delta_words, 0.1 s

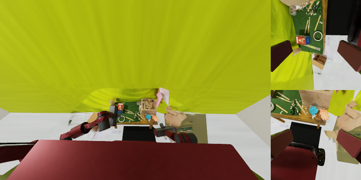R 232 752 274, -8 85 52, 99 0 16, 92. L -168 690 361, 11 90 42, -2 42 -91, 91. Base. Camera 965, 1 68 73, 100 -1 0

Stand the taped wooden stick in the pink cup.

R right 0 tipaway 0 L right 0 B510499500
